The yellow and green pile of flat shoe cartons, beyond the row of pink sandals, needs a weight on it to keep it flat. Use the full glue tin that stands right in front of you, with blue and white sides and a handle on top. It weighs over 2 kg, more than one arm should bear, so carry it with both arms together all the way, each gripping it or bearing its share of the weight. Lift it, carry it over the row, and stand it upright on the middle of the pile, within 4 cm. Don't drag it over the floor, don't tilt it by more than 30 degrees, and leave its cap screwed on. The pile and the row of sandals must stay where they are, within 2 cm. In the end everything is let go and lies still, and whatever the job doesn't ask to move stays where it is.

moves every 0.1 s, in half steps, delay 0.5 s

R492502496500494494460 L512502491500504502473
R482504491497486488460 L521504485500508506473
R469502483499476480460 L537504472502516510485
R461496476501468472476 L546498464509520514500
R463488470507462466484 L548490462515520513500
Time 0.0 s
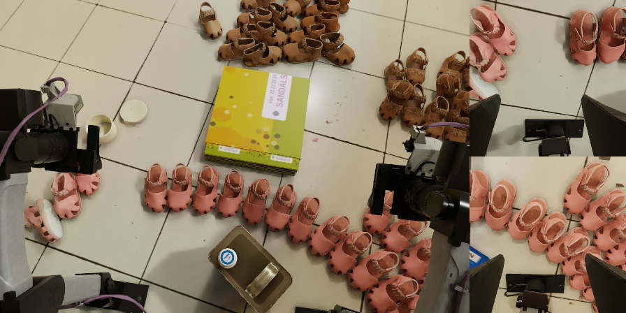C567 R584669294502587549599504489087 L408672318508589545599498488087

R467486469508460464500 L544490462517518513500
R471488469508462464500 L541492466517516513500
R473490469508462464500 L539494468519516513500
R477490471511462466500 L537492472520516509500
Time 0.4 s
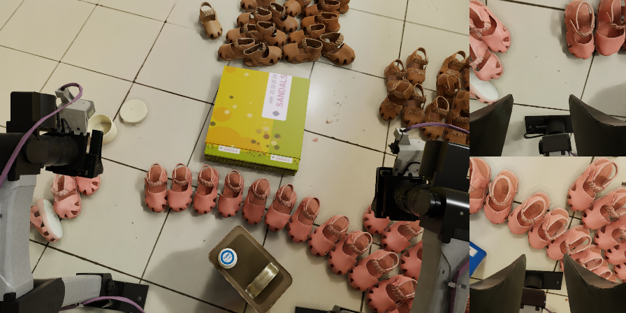C567 R578672293501589545600499500028 L414675315509591541598500479060

R479488471513460465500 L535490472522516507500
R481486473515460467500 L535488474524516505500
R481484473517460469500 L537486476524516503500
R483486475517460471500 L537486478526514501500
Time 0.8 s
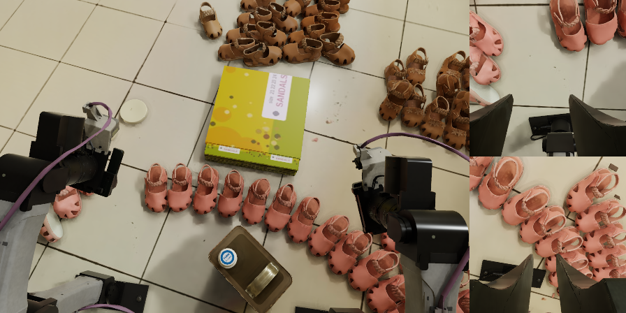C567 R570672287504588547596483524024 L423676309509588546594508466060

R483486477519460471500 L537486478526514499500
R483486477519460473500 L537486478526514495500
R483486479521460473500 L537484480528512493500
R485486481523462475500 L537482480528512491500
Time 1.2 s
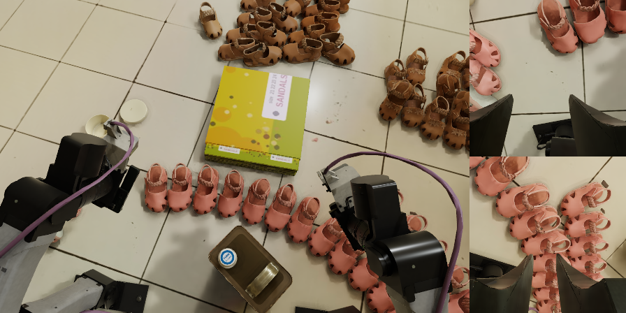C567 R563672282504586552584469545024 L430675304513584553588515455060

R485486483523462477500 L537480480526512489500
R487486485525462479500 L539480482525512487500
R485486487525462481500 L541480482525512485500
R485486487525462483500 L543480480525512483500
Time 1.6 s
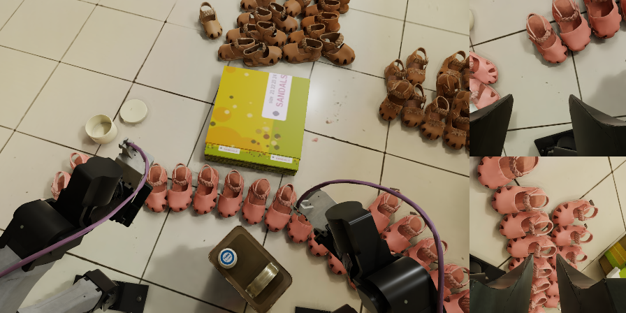C567 R558672277500582558565456562024 L439674301522576561582520446060

R483486489527462483500 L543478480523510481500
R482486491527460485500 L543476478523510479500
R480486491529462487500 L545476478521510477500
R478486491530462489500 L545474474519508475500
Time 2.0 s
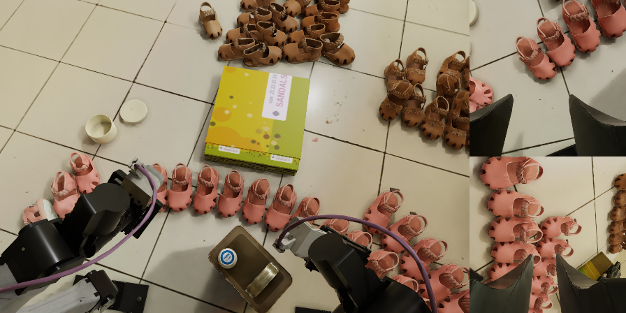C567 R553672273493576564544444571024 L447673297534566567577522440060

R478486491530462491500 L545474474519508475500
R476488493532464493500 L545476472517506473500
R474488491532464493500 L545478470515506473500
R472486489532464495500 L545478468513506473500
